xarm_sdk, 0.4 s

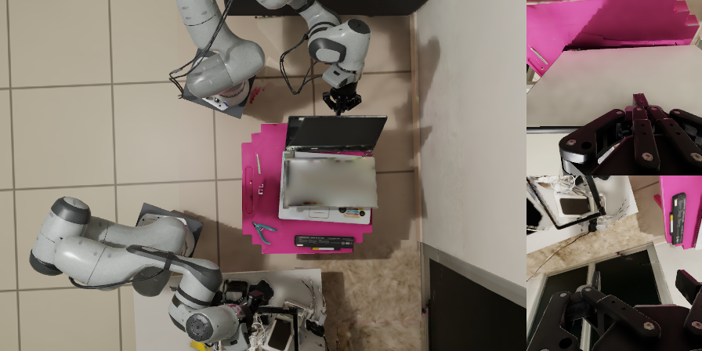R 345 -361 393, 47 2 -88, 0 100 2, 87. L 387 310 224, 17 -64 -75, 96 26 -1, 0. Camera 183 36 2012, 2 0 -100, 94 33 2
right.set_servo_cartesian([345.2, -361.5, 393.2, 178.9, 27.8, 179.6])
right.set_gripper_position(847)
left.set_servo_cartesian([386.7, 310.0, 224.0, -179.5, 41.3, 105.6])
left.set_gripper_position(4)

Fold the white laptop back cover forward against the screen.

right.set_gripper_position(848)
left.set_servo_cartesian([404.0, 252.1, 247.3, -179.4, 36.1, 105.9])
left.set_gripper_position(0)
